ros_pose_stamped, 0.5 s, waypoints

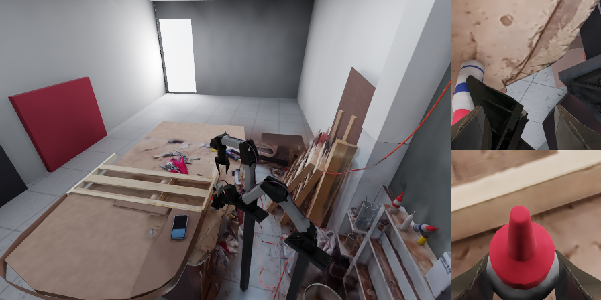R -168 390 67, -26 89 -38, 96 28 0, 36. L -13 467 200, 0 -2 -100, 82 -57 0, 44. Camera -801 -405 1064, 59 63 -50, 73 -68 0
right_pose: {position: {x: -0.1682, y: 0.3898, z: 0.0671}, orientation: {x: -0.500, y: -0.662, z: -0.335, w: 0.447}}
right_gripper: {position: 0.0360}
left_pose: {position: {x: -0.0128, y: 0.4675, z: 0.2004}, orientation: {x: 0.887, y: 0.461, z: -0.006, w: 0.006}}
left_gripper: {position: 0.0444}

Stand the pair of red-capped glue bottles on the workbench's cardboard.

right_pose: {position: {x: -0.1675, y: 0.3952, z: 0.0510}, orientation: {x: -0.495, y: -0.659, z: -0.341, w: 0.452}}
right_gripper: {position: 0.0000}
left_pose: {position: {x: -0.0126, y: 0.4675, z: 0.2003}, orientation: {x: 0.887, y: 0.461, z: -0.005, w: 0.006}}
left_gripper: {position: 0.0436}
